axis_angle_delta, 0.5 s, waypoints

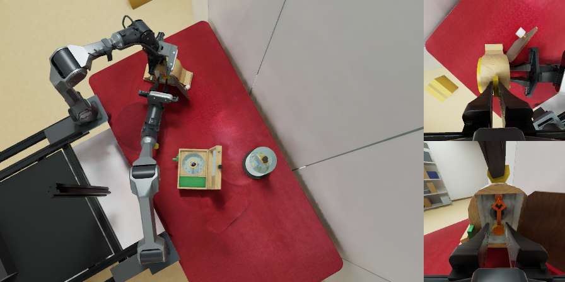R 325 287 77, 63 77 -12, 78 -63 0, 28. L 357 321 171, 13 -10 -99, -64 -77 -1, 9. Camera 283 -223 1397, 8 14 -99, 88 -48 0

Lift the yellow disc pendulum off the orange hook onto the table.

right position: 1.7 1.3 0.1; rotation: -0.30 -0.05 -0.95 0.7; gripper: 2.9
left position: -0.2 -0.2 0.0; rotation: -0.52 0.81 0.28 0.4; gripper: 0.0
